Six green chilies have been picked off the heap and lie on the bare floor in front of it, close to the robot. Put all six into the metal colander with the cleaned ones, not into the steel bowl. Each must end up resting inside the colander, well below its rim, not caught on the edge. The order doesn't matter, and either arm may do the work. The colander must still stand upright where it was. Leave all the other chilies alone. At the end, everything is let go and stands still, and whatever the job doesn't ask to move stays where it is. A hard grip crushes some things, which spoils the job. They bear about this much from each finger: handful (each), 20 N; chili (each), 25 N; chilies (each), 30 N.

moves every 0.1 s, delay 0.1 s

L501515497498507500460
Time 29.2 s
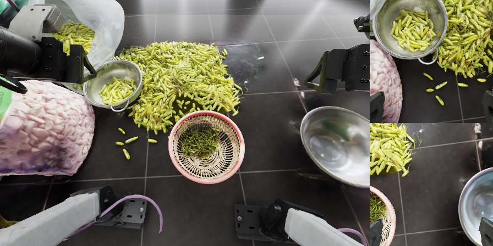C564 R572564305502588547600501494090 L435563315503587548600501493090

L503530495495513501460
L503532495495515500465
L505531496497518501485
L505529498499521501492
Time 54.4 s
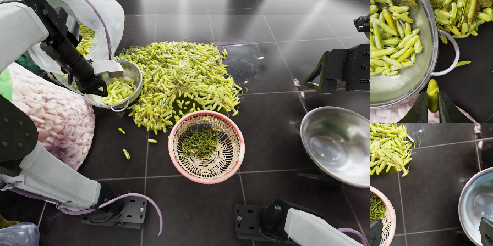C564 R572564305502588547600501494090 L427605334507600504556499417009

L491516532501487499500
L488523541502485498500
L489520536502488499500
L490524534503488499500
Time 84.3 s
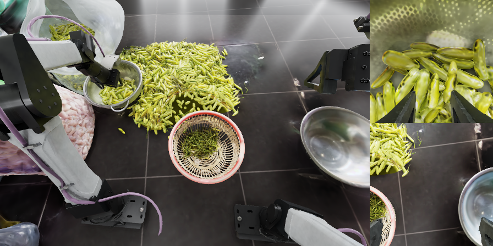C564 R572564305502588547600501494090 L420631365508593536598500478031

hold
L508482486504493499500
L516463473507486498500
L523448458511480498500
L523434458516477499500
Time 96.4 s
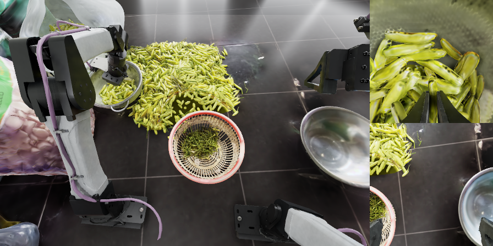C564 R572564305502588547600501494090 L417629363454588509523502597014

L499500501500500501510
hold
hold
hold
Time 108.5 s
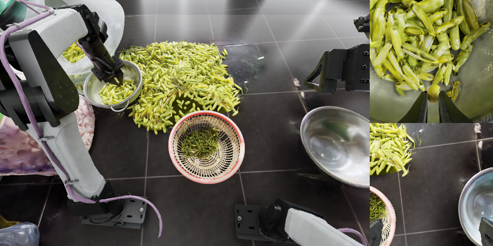C564 R572564305502588547600501494090 L429620353503600500576498565009

L490526498498505503500
L491526497498505503500
L492526496497504503500
L493525496497504503500
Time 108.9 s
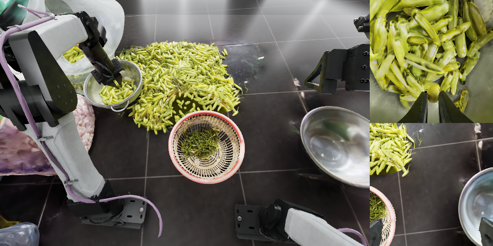C564 R572564305502588547600501494090 L427624353502600501578498562009

L492523496497504503500
L494522496497503503500
L495520495496502502500
L496519495496501502500
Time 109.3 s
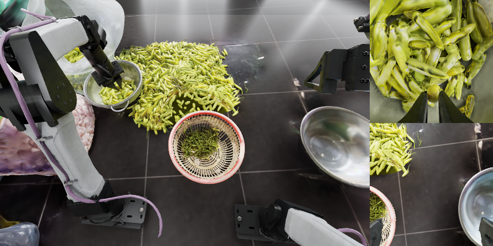C564 R572564305502588547600501494090 L426625353502600501580498560009

L496518495496501502500
L496518494496501502500
L496518494496500502500
L497516494496500502500
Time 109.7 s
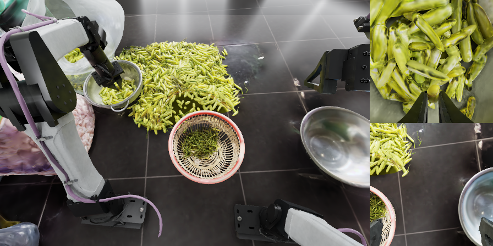C564 R572564305502588547600501494090 L426627352501600501580499560009

L498511496497500501500
L499504499
hold
hold
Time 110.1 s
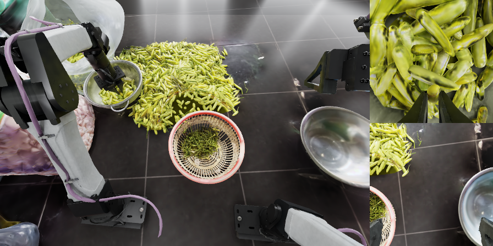C564 R572564305502588547600501494090 L425630352500600498580501560009

hold
L500499500500500500522
L500499500500500500522
L500499500500500500512
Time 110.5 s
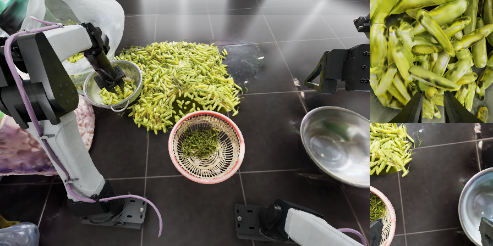C564 R572564305502588547600501494090 L425630352500600498580501560030

hold
hold
hold
L499476497502500501529
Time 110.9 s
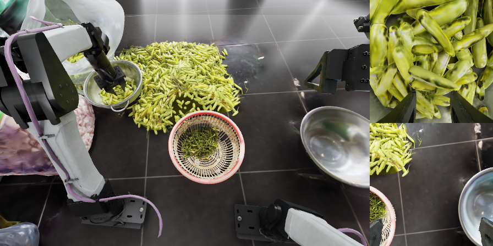C564 R572564305502588547600501494090 L425630352500600498580501559031

L499454493505500501529
L498432490507500501515
L498413491510500501500
L498428494509500501500
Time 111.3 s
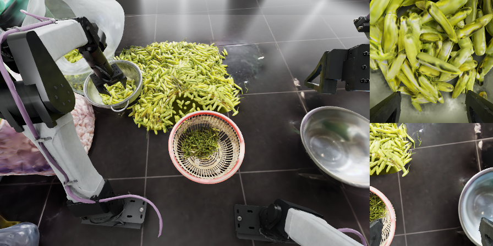C564 R572564305502588547600501494090 L424618349500600501580500560059

L499432491507500501500
L501437485504500501500
L501451486
L501463489
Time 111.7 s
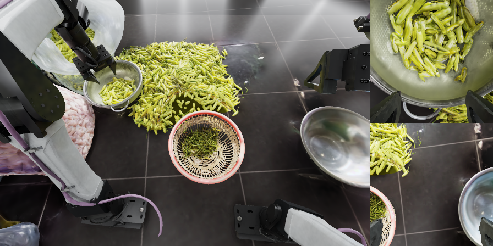C564 R572564305502588547600501494090 L424602349498600507580497560059

L501477491
L501485494
L500486497
L500486498
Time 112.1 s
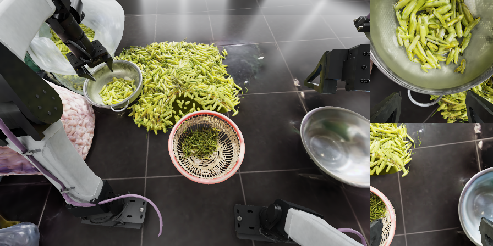C564 R572564305502588547600501494090 L424599347499600505580498560059

L500486499503500500500
L500488500503500500500
L500491501
L500497500
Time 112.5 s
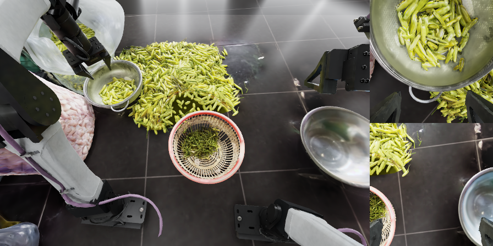C564 R572564305502588547600501494090 L424595347498600508580497560059

hold
L501503500
L501503500
L501502500
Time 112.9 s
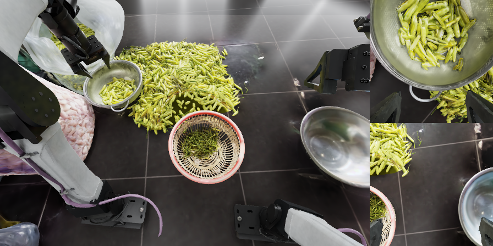C564 R572564305502588547600501494090 L424595347498600508580497560059

L501502500
L501502500
L501502500
L501502500
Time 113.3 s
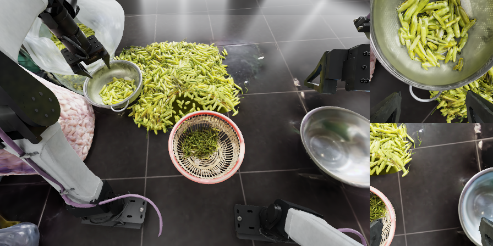C564 R572564305502588547600501494090 L424595347498600508580497560059

L500502500
L500502500
L500502500
L500502500
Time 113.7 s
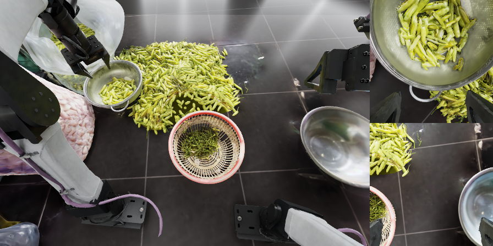C564 R572564305502588547600501494090 L424595347498600508580497560059

L500502500
L500502500
L500502500
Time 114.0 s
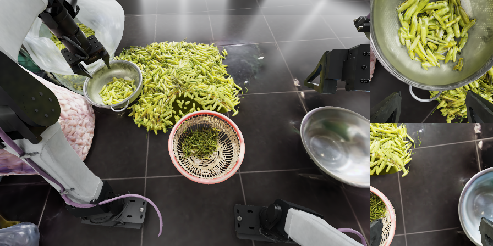C564 R572564305502588547600501494090 L424595347498600508580497560059

L500502500
L500502500
L500502500
done
